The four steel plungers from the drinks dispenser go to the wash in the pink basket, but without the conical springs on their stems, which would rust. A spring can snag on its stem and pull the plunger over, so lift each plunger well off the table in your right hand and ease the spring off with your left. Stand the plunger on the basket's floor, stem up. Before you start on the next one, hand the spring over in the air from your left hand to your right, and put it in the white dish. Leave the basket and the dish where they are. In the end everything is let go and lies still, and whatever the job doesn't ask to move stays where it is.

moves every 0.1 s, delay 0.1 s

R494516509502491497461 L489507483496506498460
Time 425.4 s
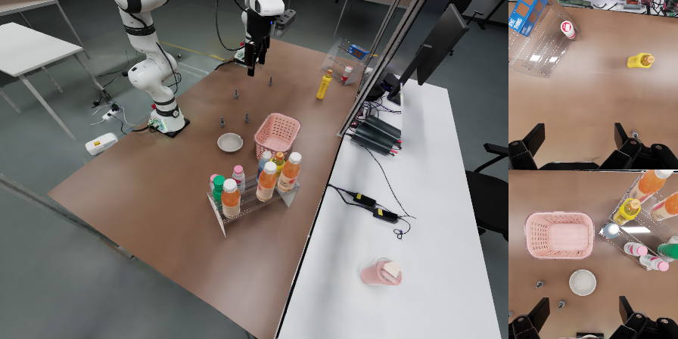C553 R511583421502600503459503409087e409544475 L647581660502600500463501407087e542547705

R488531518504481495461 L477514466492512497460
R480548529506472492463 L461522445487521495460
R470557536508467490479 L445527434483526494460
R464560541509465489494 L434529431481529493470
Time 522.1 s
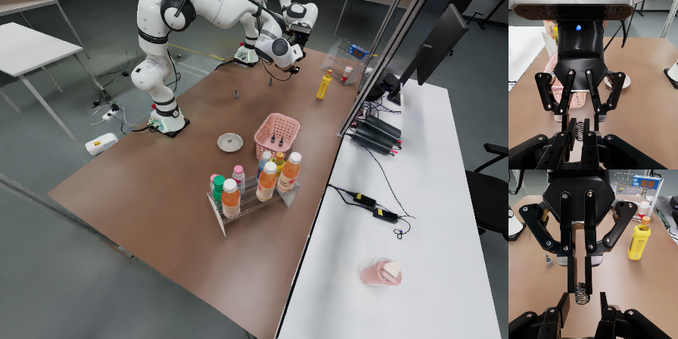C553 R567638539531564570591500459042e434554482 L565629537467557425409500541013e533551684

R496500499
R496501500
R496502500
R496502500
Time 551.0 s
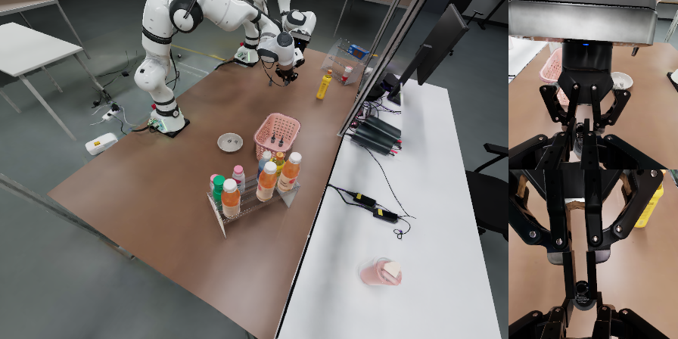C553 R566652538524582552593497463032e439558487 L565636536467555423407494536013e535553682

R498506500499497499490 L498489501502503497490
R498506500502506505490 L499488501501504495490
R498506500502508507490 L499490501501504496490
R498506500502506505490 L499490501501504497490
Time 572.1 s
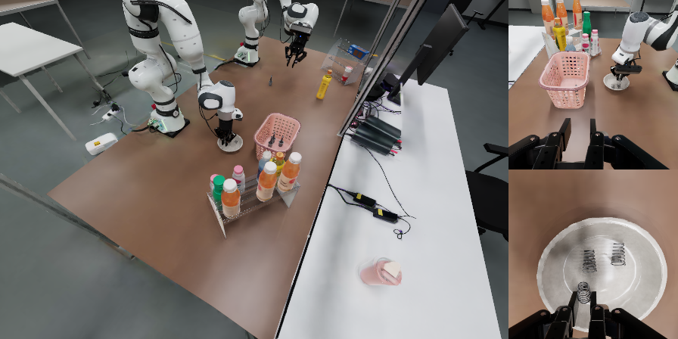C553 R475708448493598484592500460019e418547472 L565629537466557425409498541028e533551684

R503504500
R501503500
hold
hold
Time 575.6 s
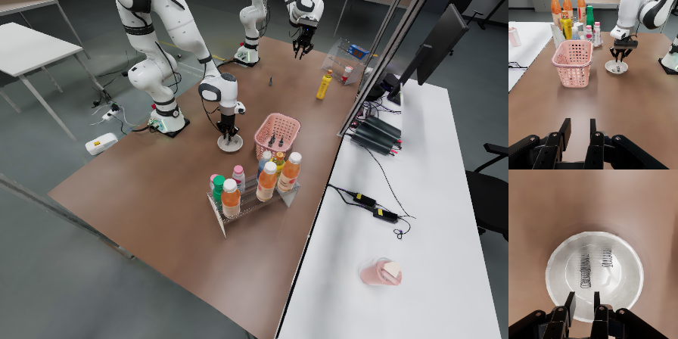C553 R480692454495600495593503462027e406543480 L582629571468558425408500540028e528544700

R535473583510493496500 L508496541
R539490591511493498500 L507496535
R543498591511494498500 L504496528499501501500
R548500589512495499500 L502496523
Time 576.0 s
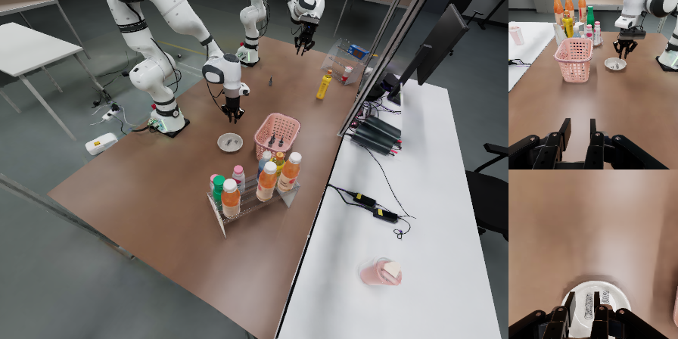C553 R488684479500600503595501469027e398541489 L586629581468557424408500539028e526542704

R552501589512496499500 L499496516
R554502591513496500500 L497496512
R556504593513497500500 L496496509
R556504594514497500500 L496496508
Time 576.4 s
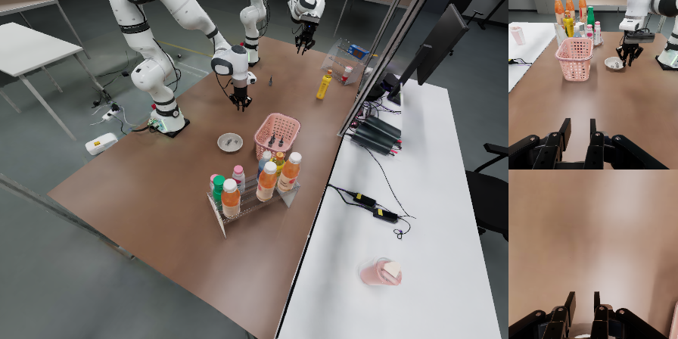C553 R499681504503599513597500475027e404542490 L587629583468557424408500539028e526542705

R556504595514497500500 L496496508
R557505595514497500500 L496496507
R557505596514498500500 L497496507
R558505597514498500500 L498497506
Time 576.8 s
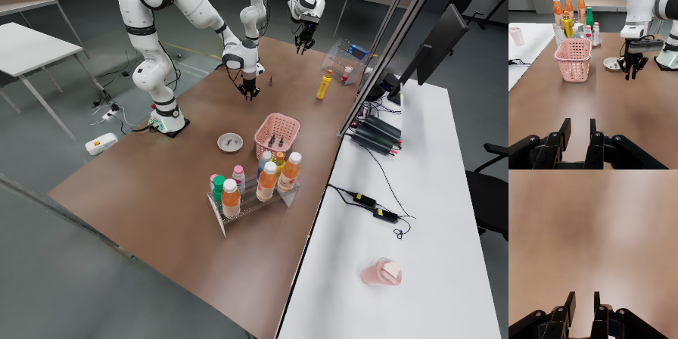C553 R511679531503597523598501481027e416546491 L586629584467556424408499540028e525542706

R558506598514498499500 L499499504
R559506598514498499500
R559507598514498499500
R559507597514498500500
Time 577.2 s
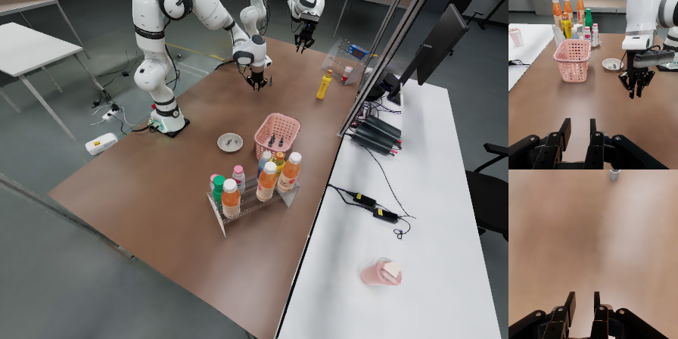C553 R523677558504594534599501486027e430552493 L586628585467556424408499540028e525542707

R559508596513499500500
R559509595513499500500
R556512589511498500500
R553514583510498500500 L501501498
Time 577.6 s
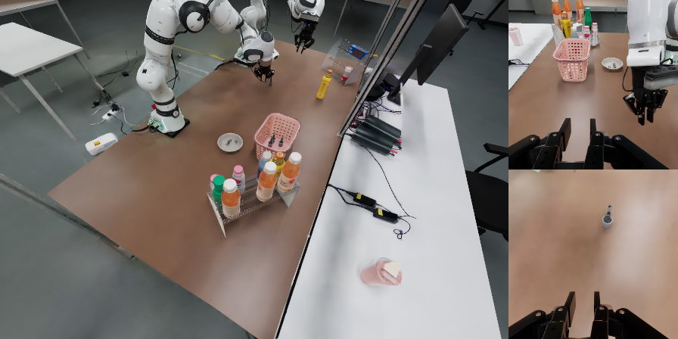C553 R534675582505589545599500489027e441561497 L586628585467556424408499540028e525542707

R546520572509498500500 L501501498
R541525563508498500500 L501501498
R534532550507499501500 L501501498
R528536541505499501500 L501501498
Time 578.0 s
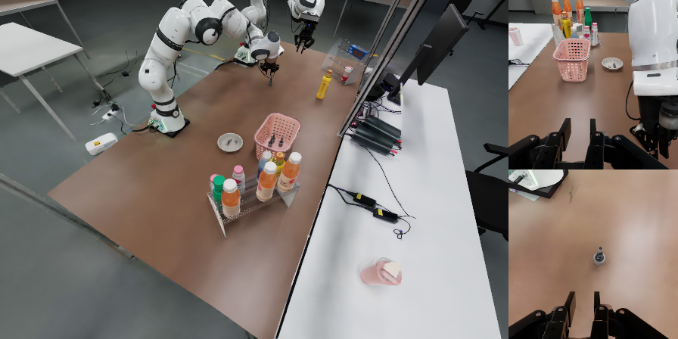C553 R544676605504584554600499493027e452574505 L586628585467556424408499540028e525542707

R522537530504499501500 L501500498
R517535522 L501500498
R514529514 L501500498
R512522508 L501500498
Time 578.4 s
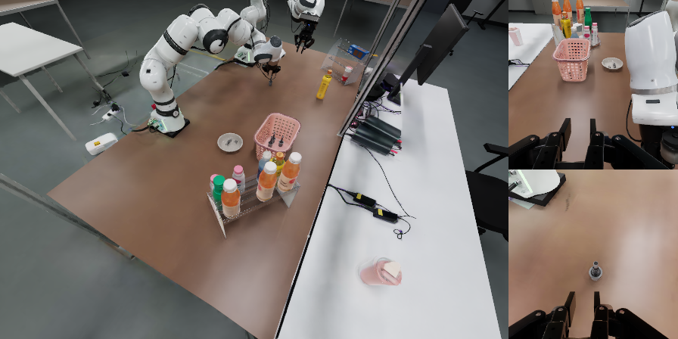C553 R547682612503582557600500494027e456582508 L586628585467556424408499540028e525542707

R510518505 L501500498
R509516503 L501500498
R508517503 L501500498
R507518503 L501500498
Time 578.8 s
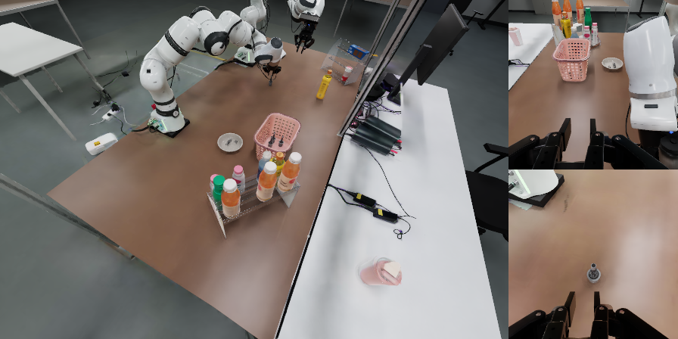C553 R548682612504582557600500493027e457584509 L586628585467556424408499540028e525542707

R506517503 L501500498
R505514502 L501500498
R503509501 L501501498
R502503500
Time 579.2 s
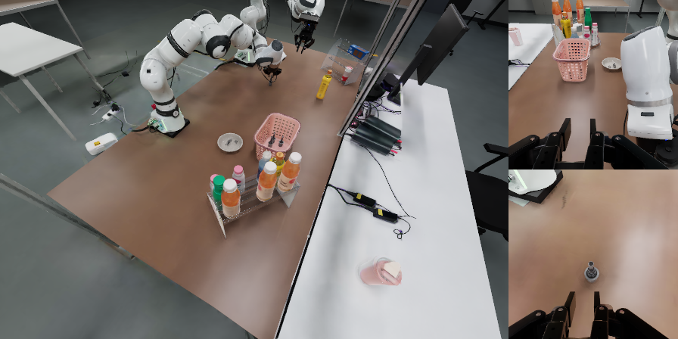C553 R550686613503582557600500494027e459587510 L586628585467556424408500540028e525542707

R500498500
R499495499
R498496499
R497498498
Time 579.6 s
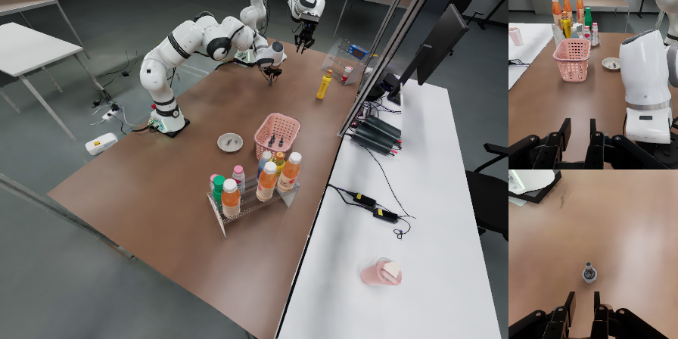C553 R551687614503582558600500494027e460589510 L586628585467556424408499540028e525542706

R497499497
R497499497
R497499497
R497499497
R497499497
R497500498
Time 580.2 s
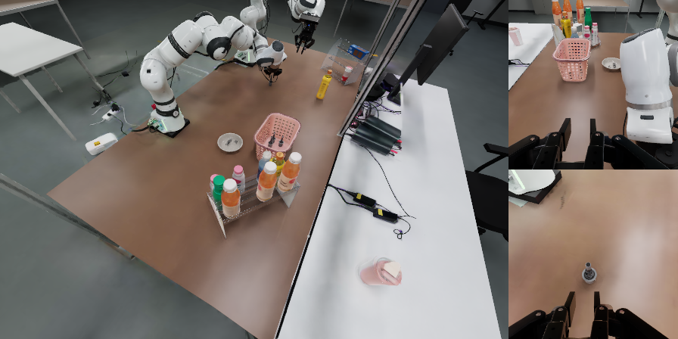C553 R551686613503582557600500494027e459589510 L586629585466556424408499540028e525542706

R497500498
R498501499
R499500499
hold
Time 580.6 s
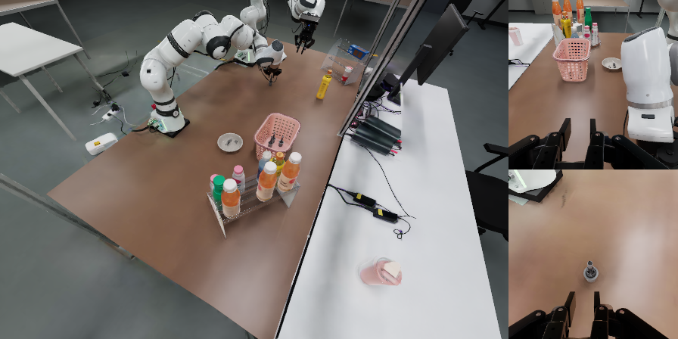C553 R550686613503582557600500495027e459588510 L586629585466556424408499540028e525542706

hold
hold
hold
R502510508501501500522
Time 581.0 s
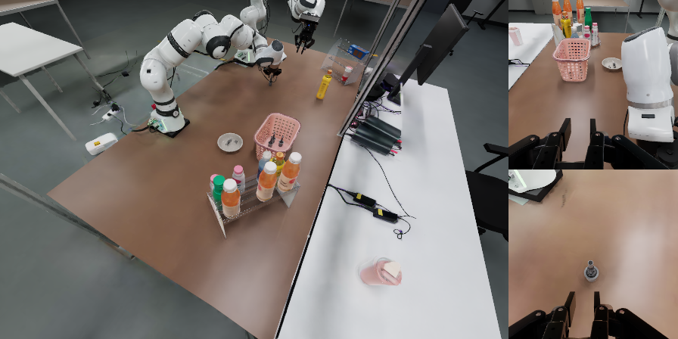C553 R550686613503582557600500494027e459588510 L586629585466556424408499540028e525542706

R504519515501501500522
R506529522501500499521
R509537529501500499509
R513541534
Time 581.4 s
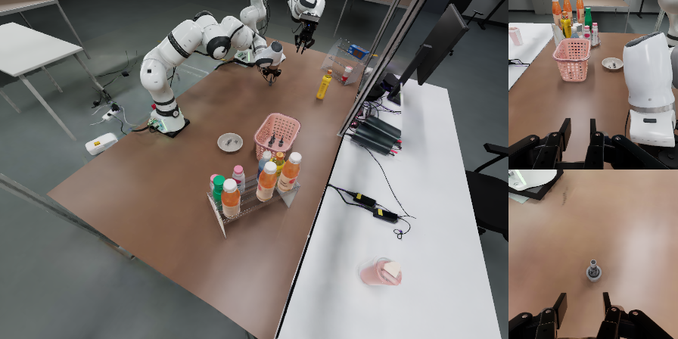C553 R548691615502583556600501494049e459591512 L586629585466556424408499540028e525542706

R517543536
R519539533
R519536529502501498500
R518529524
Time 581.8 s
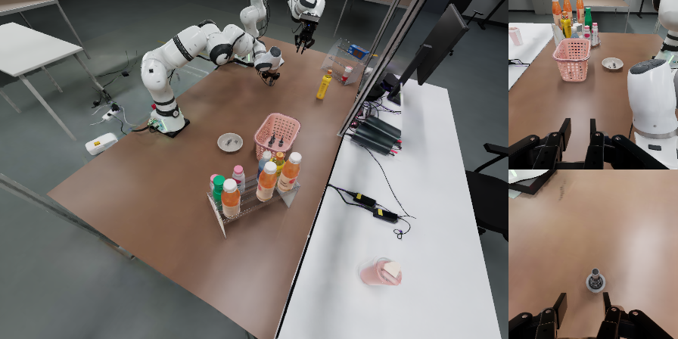C553 R549701623502583556600502494049e461601518 L586629585466556424408499540028e525542706

R516523519
R514515513
R511510509
R509506506
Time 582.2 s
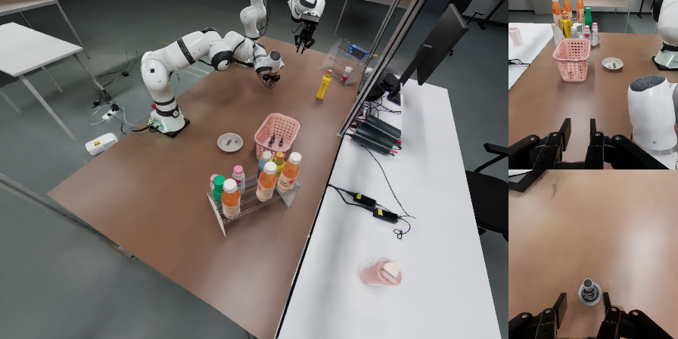C553 R551706627503582557600501494049e461608521 L586629585466556424408499540028e525542706

R507505504
R507503504
R508500503
R508497503
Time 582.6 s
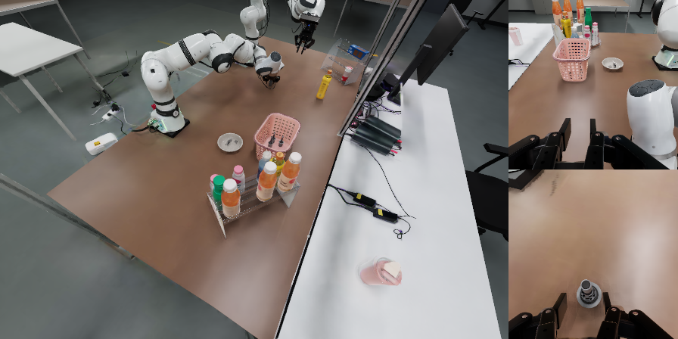C553 R551708627502582557600501494049e461611522 L586629585467556424408499540028e525542706

R506496501
R503496500
R500497500
hold
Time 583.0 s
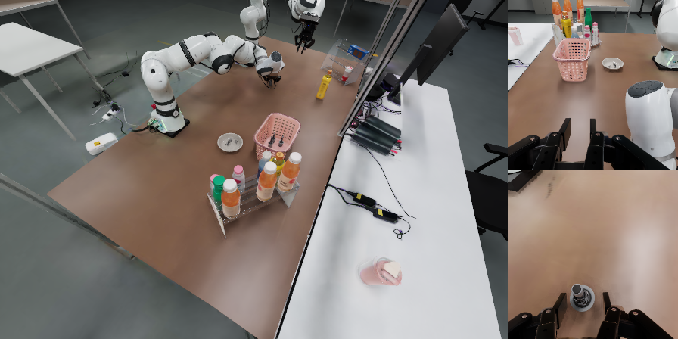C553 R553707628504582557600500494049e461613523 L586629585467556424408499540028e525542706

R498500499
R498500499
R498500499
R498500499
R498500499
R498500499
R498500499
R498500499
R498500499
R498500499
hold
R500498499
R500498499
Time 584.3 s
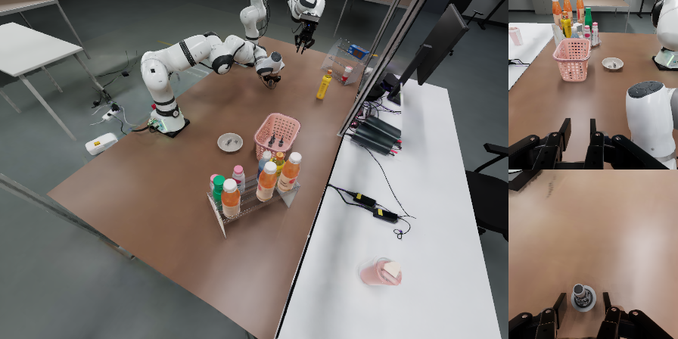C553 R553708628503582557600500494049e461613523 L586629585467556424408499540028e525542706

R500498499
R500498499
hold
hold
hold
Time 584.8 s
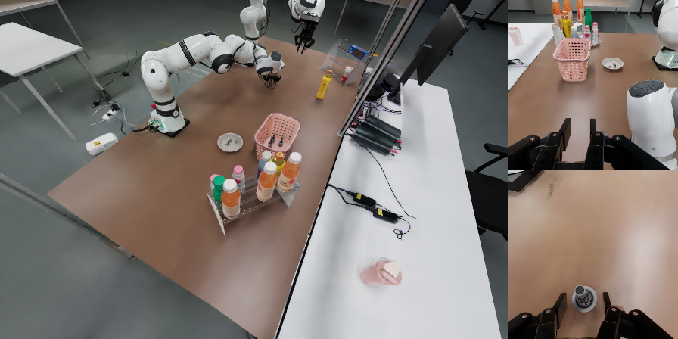C553 R552707628503582557600500494049e461612523 L586629585467556424408499540028e525542706

hold
hold
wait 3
R500500501500500500460
R500500501500500500460
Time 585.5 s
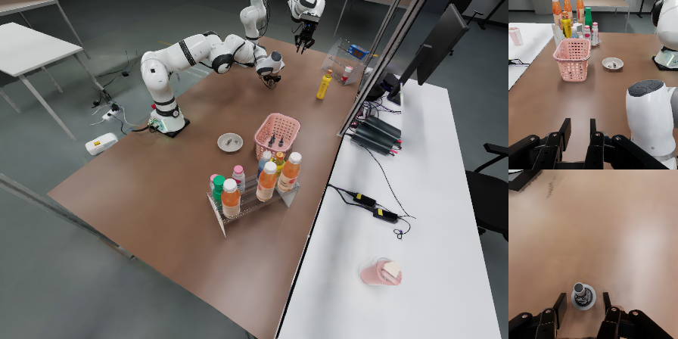C553 R553707628503582557600500494048e461612523 L586628585467556424408499540028e525542706

R500500501500500500460
R500500501500500500468
R500500501500500500468
R500500501500500500468
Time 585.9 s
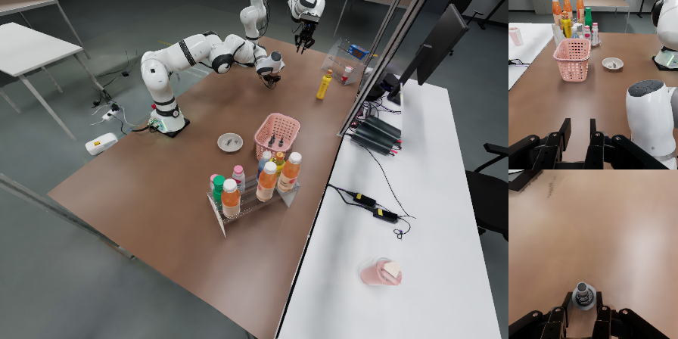C553 R553707628503582557600500494032e461612523 L586628585467556424408499540028e525542706

R501500501
R500500501
R501500501
R501500501
R501500501
R501500501
R500500501
R500500501
R497487492500502500490
R493473483500503500490
R487451468500505500490
R479433454500507501490
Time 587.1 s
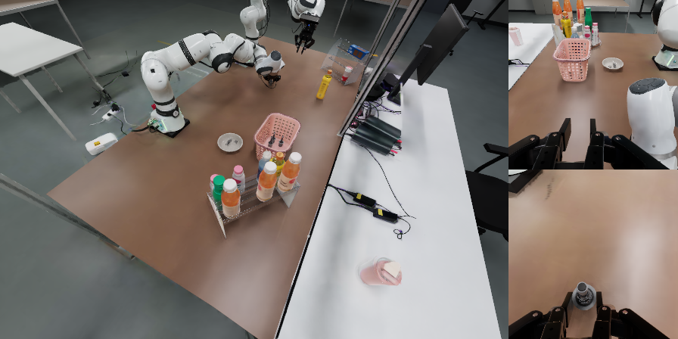C553 R554703626506582557600499491032e460605520 L586628585467556424408499540028e525542706

R478426437500508502490
R476426425500508502490
R483439414499508502490
R490452409499508501490
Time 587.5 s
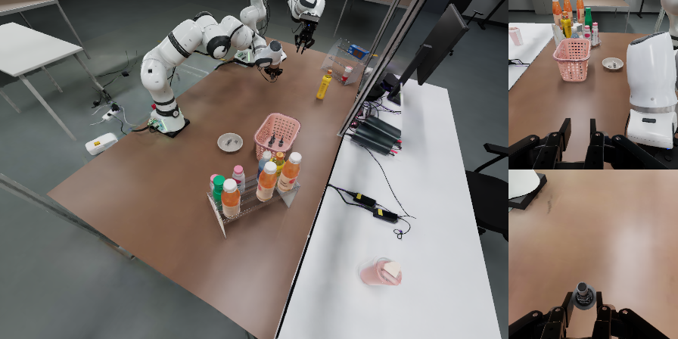C553 R553682610511582557598500482032e457585509 L586628585467556424408499540028e525542706

R497462409499507501490
R503467411500507500490
R506468415501506500490
R507467418501506500490e477469459
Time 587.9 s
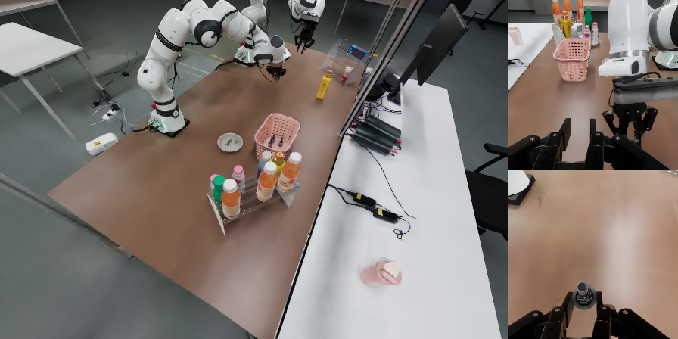C553 R557671582516583554596500472032e451570496 L586629585467556424408499540028e525542706

R507467423501505500490 L493504485
R506467428502505500490 L486508469
R505470436501504500490 L476515447
R504472443502503500490 L471520429
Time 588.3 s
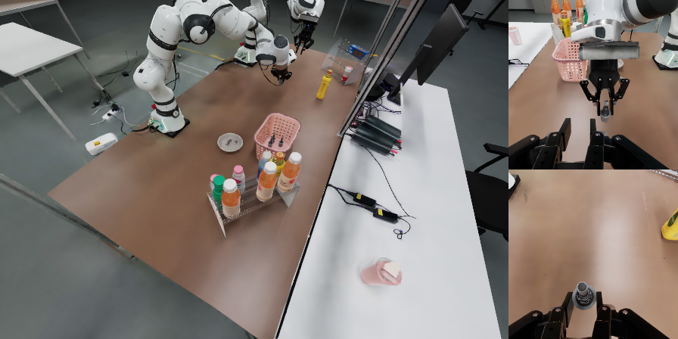C553 R563663558520583552593500464032e446564487 L582629581467558425408500540028e525542704

R503475453502502499490 L472524422
R502477460502502499490 L478525419498499503500
R501480468 L486523425497499503500
R500483474501501499490 L491520431497499503500
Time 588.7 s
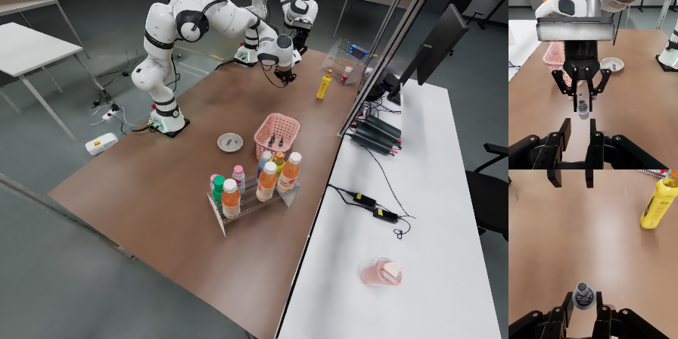C553 R566657543522583552592500460032e443561482 L571635562468559426409501541028e527544697

R498486481 L495517441497499503500
R498488486 L497513448497499503500
R496490492 L499510457497498504500
R496492496 L500508463497498504500
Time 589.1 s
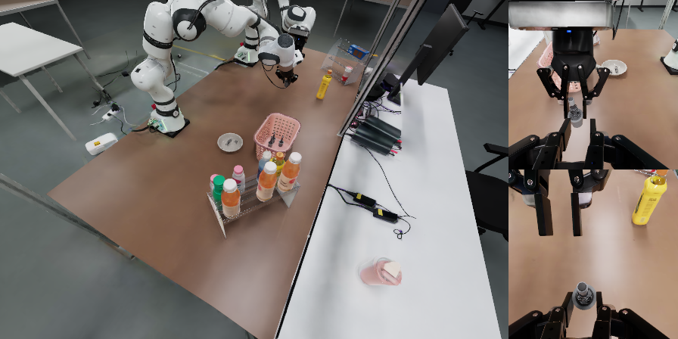C553 R567655538523583551591500458032e442560480 L567639551467559426409501541028e531548690

R496493498 L503506472497498503500
R496493499 L505505478497499503500
R496493499 L506504482498499503500
R496493499 L506504484498499503500
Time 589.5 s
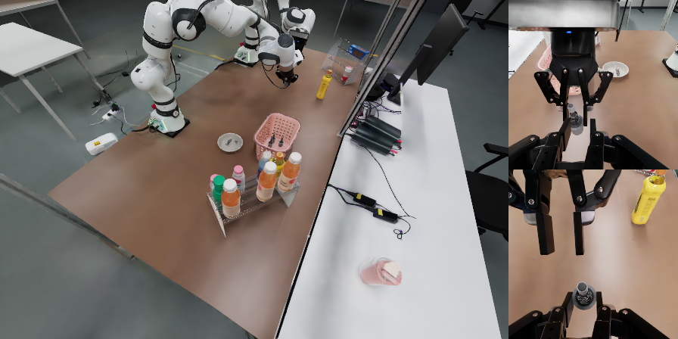C553 R567655538523583551591500459032e442560480 L566639547467558426409501541028e532549687

R496494499 L505504484498499503500
R496496498 L505505485498499503500
R497498499 L504506486498499503500
R498500500 L503505489
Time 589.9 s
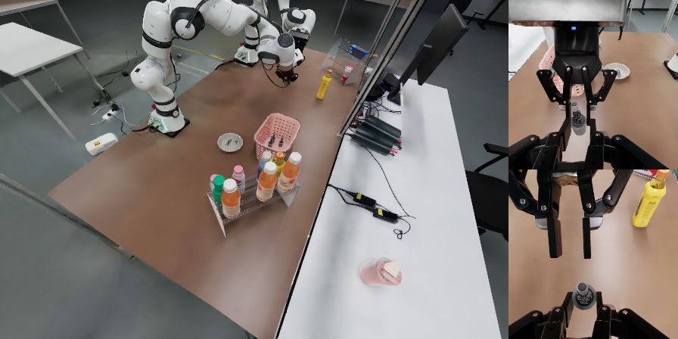C553 R566653537523582552592500460032e441559480 L567639545467557425408499540028e533550686

L502503493
R500501502 L501500497
R501501502 L500497501
R501500502 L499497503
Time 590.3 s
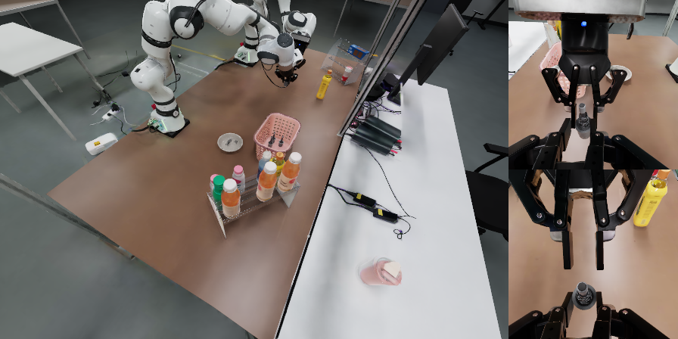C553 R565654537523582552592500460032e440559480 L568641543467556424408498539028e535552683

R502500501 L499497504
R502500500 L499498505
R502500500 L499498505
R502500500 L499498505
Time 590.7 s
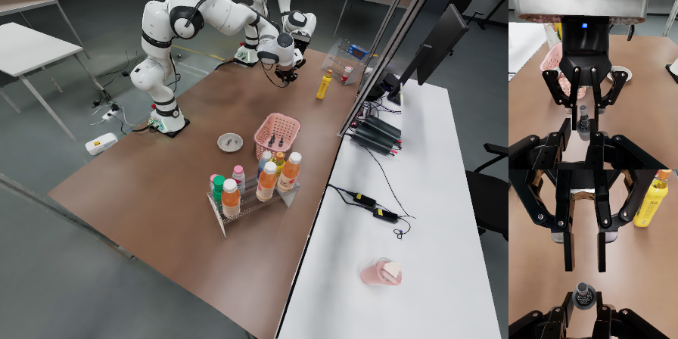C553 R565653538523582552592500460032e440559480 L568641542467556424408498539028e535552683

L499498505
L499498505
L498499505
L498499505
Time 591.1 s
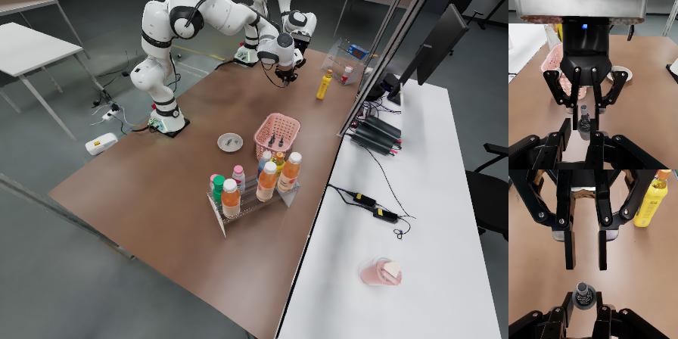C553 R565653538523582552592500460032e440559480 L568640542467556424408499539028e535552684

L497500504
L498501504
L499501502
hold
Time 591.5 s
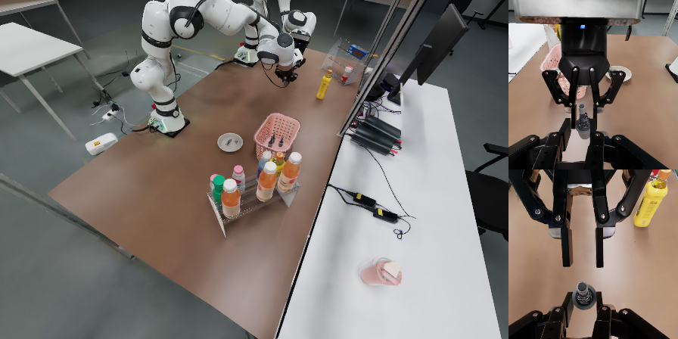C553 R565653538523582552592500460032e440559480 L568640544467556424408499540028e535551684

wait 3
L498504494
L495507488
L494511483
L494514479
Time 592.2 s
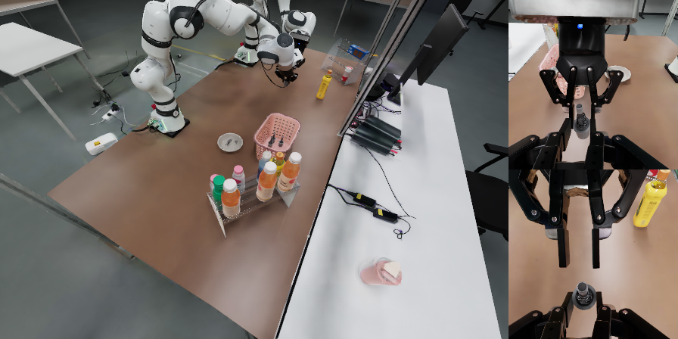C553 R566653538523582552592500460032e440559480 L566640543466556424408499540028e535552684

L497516477
L500517476
L502513477
L504510479
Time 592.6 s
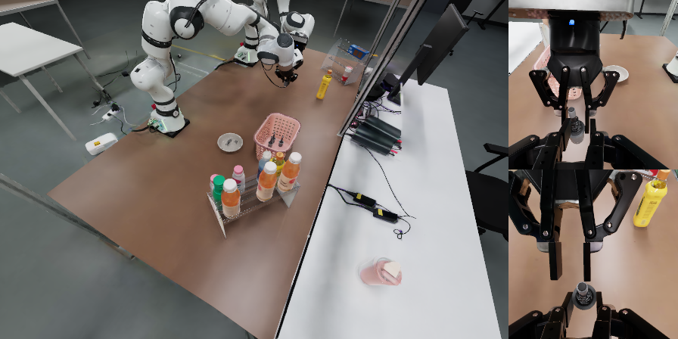C553 R566654538523582552592500460032e440559480 L564643541465556425409498541028e535552683

L505508481
L506506483
L505506483
L504506485
